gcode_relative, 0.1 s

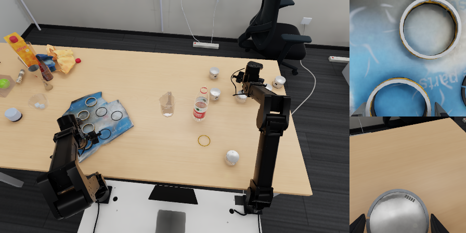R 640 -366 51, 80 -32 -52, -36 -93 1, 57. L 205 425 32, 36 22 -91, 52 -86 0, 58. Camera -158 1 867, 54 3 -84, 6 -100 1

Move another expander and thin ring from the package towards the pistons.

T1 G91 G1 X1.0 Y0.2 Z-0.9 A0.7 B2.1 C0.1 S45.4
T2 G91 G1 X-0.1 Y-2.6 Z5.7 A0.1 B-0.1 C-0.9 S45.1
